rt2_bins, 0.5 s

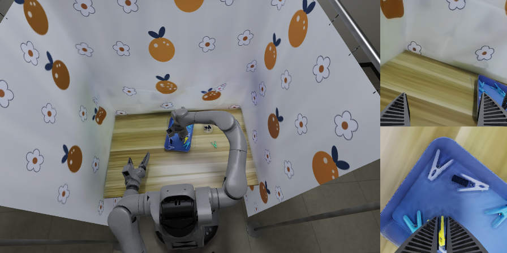R 500 -15 34, 1 1 -100, 90 43 1, 12. L 345 253 153, 92 -3 -40, 11 -95 31, 119. Camera -146 -44 1385, 48 -3 -88, -8 -100 -1

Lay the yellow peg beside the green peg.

0 128 129 120 128 128 128 229 128 128 128 128 128 128 2
